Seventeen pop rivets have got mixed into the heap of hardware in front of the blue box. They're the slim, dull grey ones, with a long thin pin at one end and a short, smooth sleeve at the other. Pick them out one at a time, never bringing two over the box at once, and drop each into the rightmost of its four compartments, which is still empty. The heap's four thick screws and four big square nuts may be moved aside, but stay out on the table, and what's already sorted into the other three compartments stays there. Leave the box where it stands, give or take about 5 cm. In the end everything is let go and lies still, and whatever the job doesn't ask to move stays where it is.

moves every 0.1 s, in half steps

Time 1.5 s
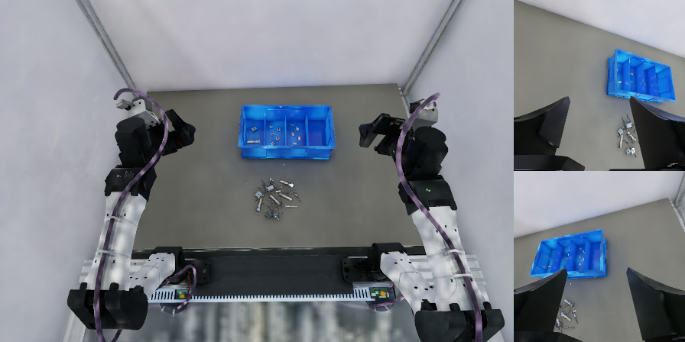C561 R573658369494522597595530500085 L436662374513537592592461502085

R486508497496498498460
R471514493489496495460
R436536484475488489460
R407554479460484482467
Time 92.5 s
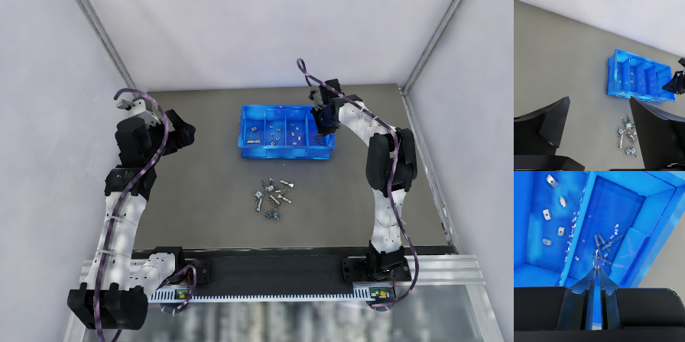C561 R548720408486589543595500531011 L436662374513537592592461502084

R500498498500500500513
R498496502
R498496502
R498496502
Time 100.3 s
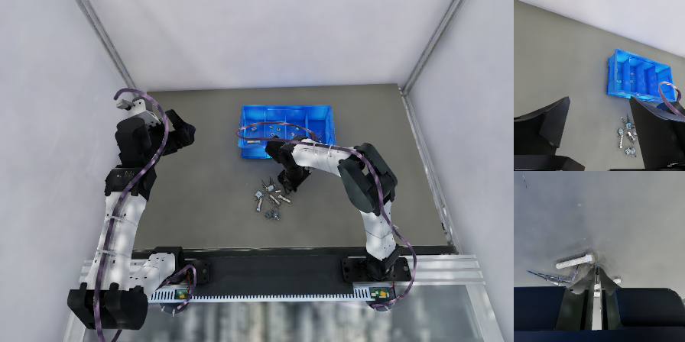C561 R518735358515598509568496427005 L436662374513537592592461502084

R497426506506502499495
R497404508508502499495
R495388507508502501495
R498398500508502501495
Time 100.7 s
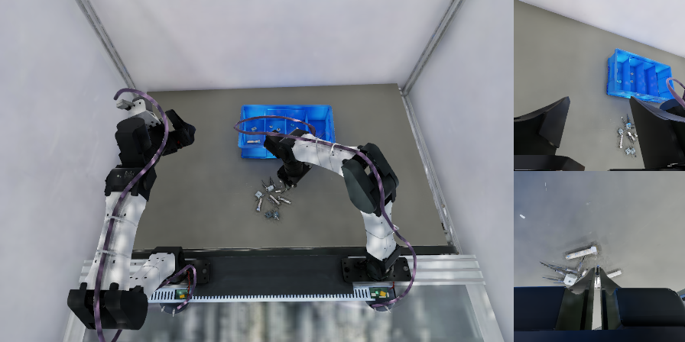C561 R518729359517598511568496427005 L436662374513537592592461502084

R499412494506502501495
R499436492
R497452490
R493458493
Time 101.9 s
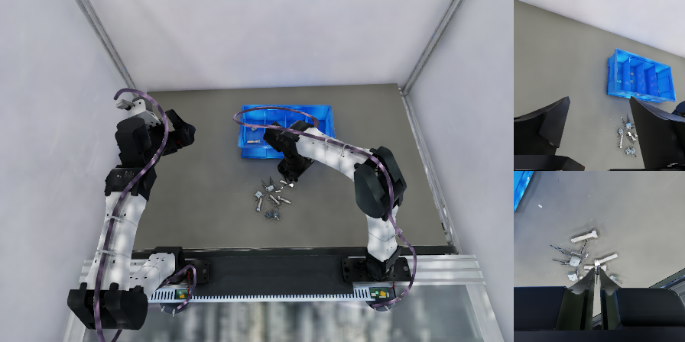C561 R518717359516598513567499426005 L436662374513537592592461502084

R498508500
R498508500
R498508500
R498508502
R498506502
R500506502
R500506502
R500506502
R500506502
R500506502
R498504502
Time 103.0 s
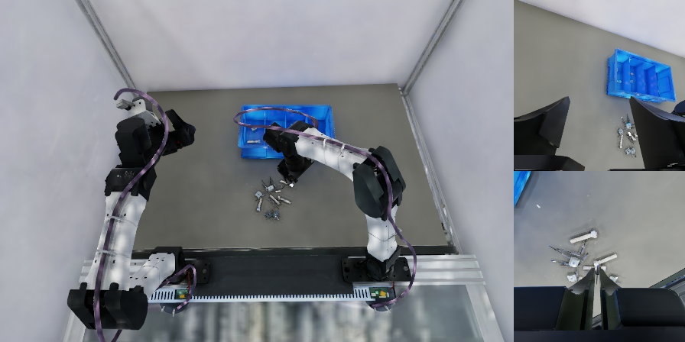C561 R518718359517598513567498426005 L436662374513537592592461502084

hold
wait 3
R509490509502496500495
R522482516502490500495
R548462535506472495495
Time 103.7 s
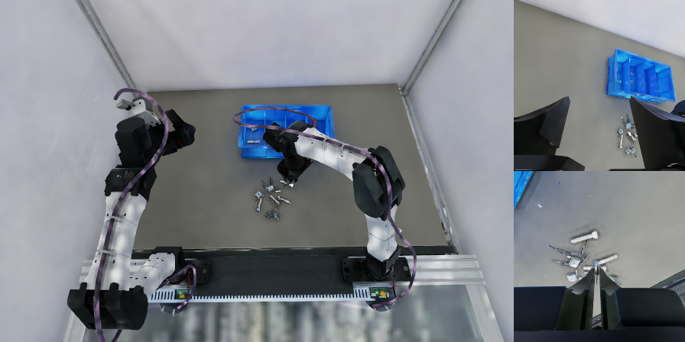C561 R518717359517598513570498428005 L436662374513537592592461502084

R572444553507456493495
R590430575513440493495
R597420585517430492495
R592422591519422494495
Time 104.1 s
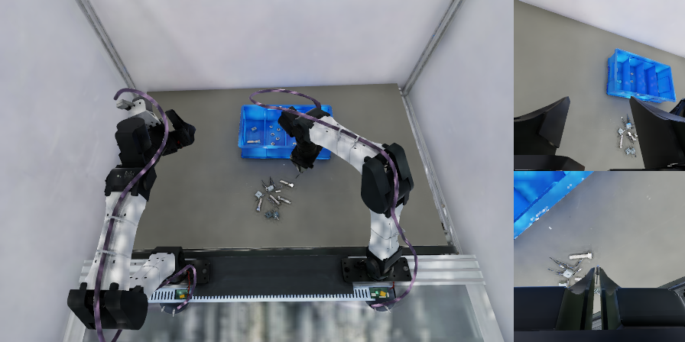C561 R530712370516597519584496446005 L436662374513537592592461502084

R583430602521418494495
R572444615524414496495
R561458622524414498495
R543472630522412500495
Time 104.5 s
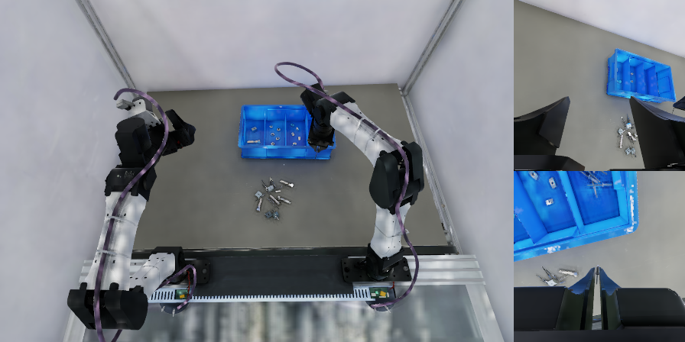C561 R543704386510594533597497477005 L436662374513537592592461502084

R530490636520412502495
R516518635519412504495
R507538630519412506495
R496560601517430506495
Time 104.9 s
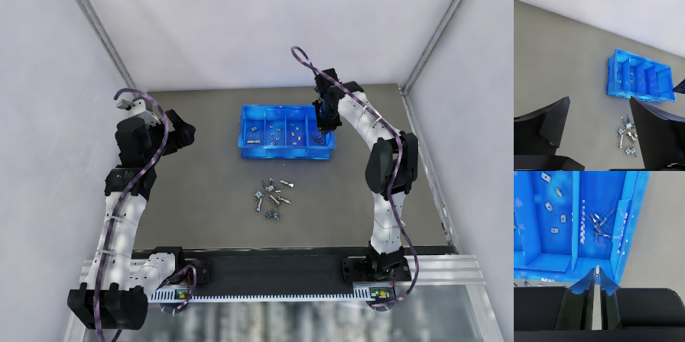C561 R548709404498592539599497512005 L436662374513537592592461502084

R488574580515446509495
R483562550513466509495
R483550532511478511495
R488532517507486509495
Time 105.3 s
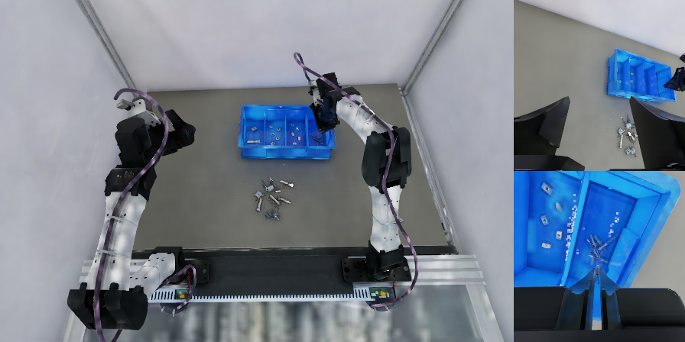C561 R548718411491591541596497527005 L436662374513537592592461502084

R491516513507490509495
R491508511505494510495
R493508507503494508495
R494508503503496508495
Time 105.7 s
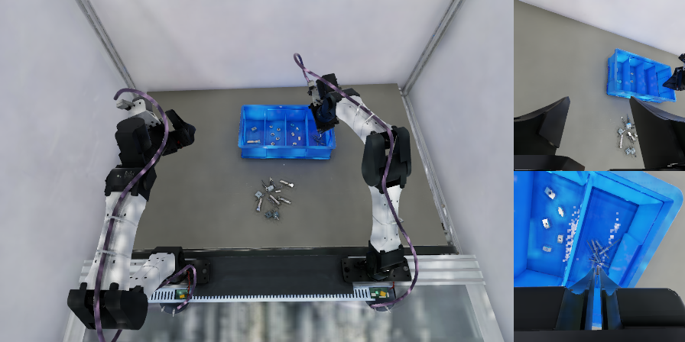C561 R547718412490590542596497529005 L436662374513537592592461502084

R494508503501496508495
R496508500501496506495
hold
hold
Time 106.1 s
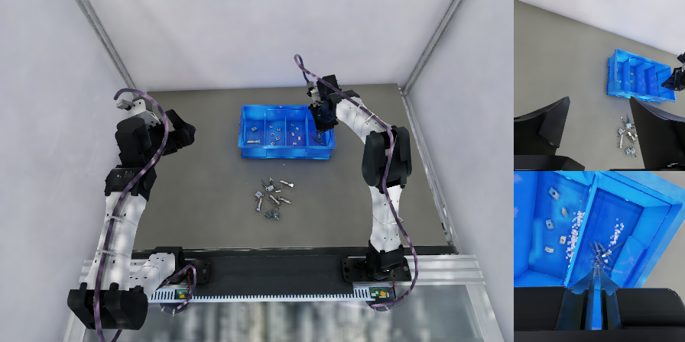C561 R546720412487590542595500531005 L436662374513537592592461502084

hold
hold
hold
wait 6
R500498500500500500514
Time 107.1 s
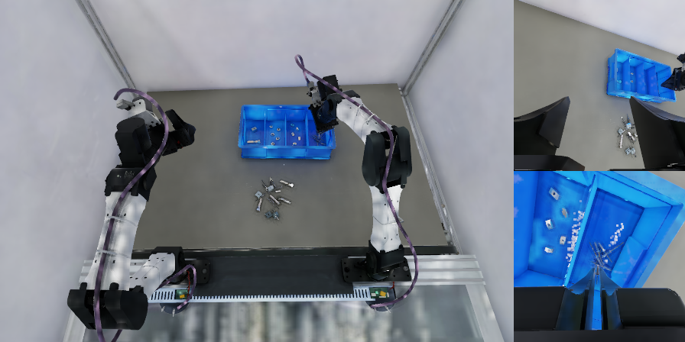C561 R546720412486589542595500531006 L436662374513537592592461502084

hold
hold
R500498500500500500492
R500498500500500500491
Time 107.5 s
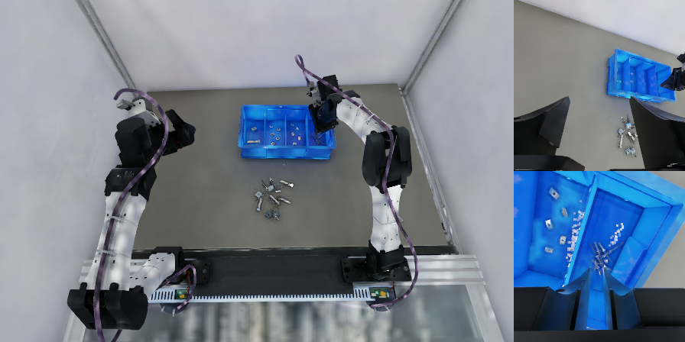C561 R546720412486589542595500531016 L436662374513537592592461502084

R500498500500500500493
hold
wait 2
R500480498
R500462498
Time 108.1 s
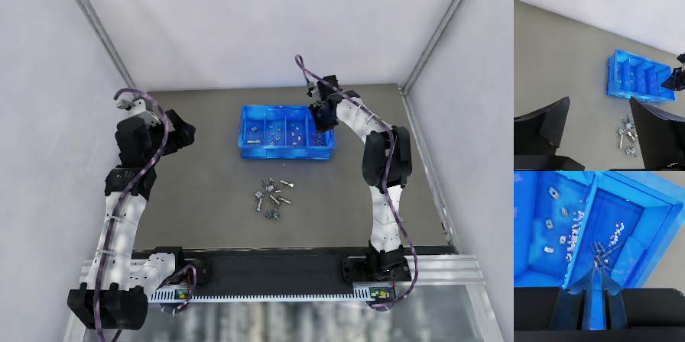C561 R546720412486590542595500531009 L436662374513537592592461502084

R486428483496484498500
R471394473496468496500
R448402443491446495500
R426432409483430492500
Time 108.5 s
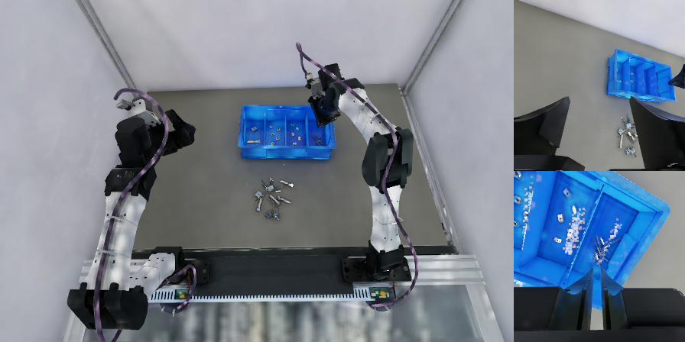C561 R545709410483590539591498542009 L436662374513537592592461502084

R407474375477420488500
R398488366476414486500
R402494369480414486500
R412500370482414486500
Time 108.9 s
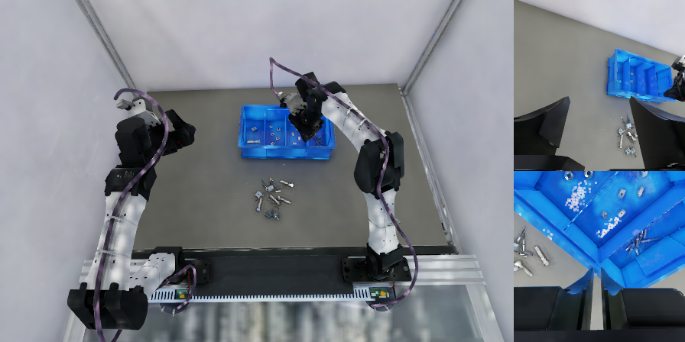C561 R531708396478595523571499571009 L436662374513537592592461502084

R421514371484416484500
R423524373486416481500
R425534377488416479500
R426538381492416479500
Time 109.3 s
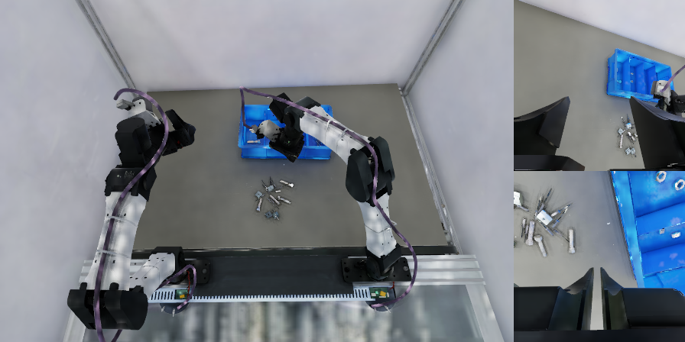C561 R518713378481598507536501593009 L436662374513537592592461502084

R432548388496418478500
R441558393498420476500
R453554416500438482500
R462548442503454488500
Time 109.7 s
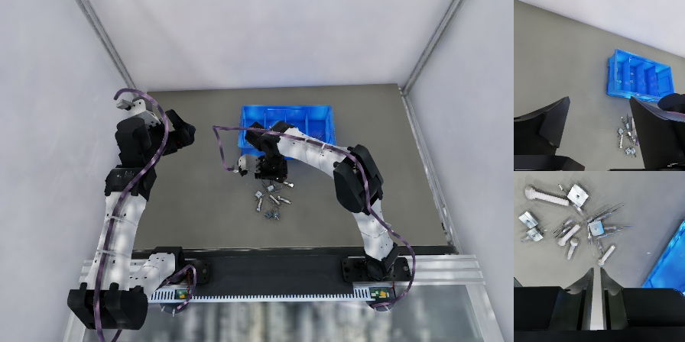C561 R507720360490599498497502600009 L436662374513537592592461502084

R479536470501476492500
R493526489501488494500
R498518496500494496500
R501518494499496494500
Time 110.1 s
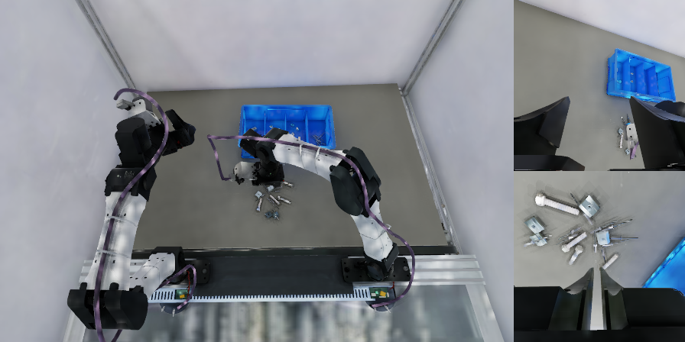C561 R505722358491600499488500599009 L436662374513537592592461502084

R501518492497496494500
R503518490497498494500
R503518490495498494500
R503516490495498494500
